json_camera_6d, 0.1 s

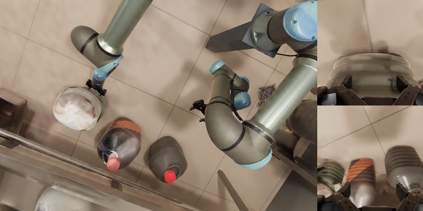R 211 55 1125, -57 27 78, 63 75 20, 87. L -462 -101 1425, -38 31 87, 83 54 17, 87. Camera 1531, 5 22 -97
{"right": {"position": [0.211, 0.055, 1.125], "rotation": [0.528, -0.604, 0.597, 0.628, 0.751, 0.204], "gripper": 0.087}, "left": {"position": [-0.462, -0.101, 1.425], "rotation": [0.419, -0.783, 0.460, 0.826, 0.539, 0.166], "gripper": 0.087}}

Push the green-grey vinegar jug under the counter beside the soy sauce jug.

{"right": {"position": [0.211, 0.055, 1.125], "rotation": [0.528, -0.604, 0.597, 0.628, 0.751, 0.204], "gripper": 0.088}, "left": {"position": [-0.467, -0.091, 1.418], "rotation": [0.418, -0.784, 0.459, 0.826, 0.538, 0.166], "gripper": 0.087}}
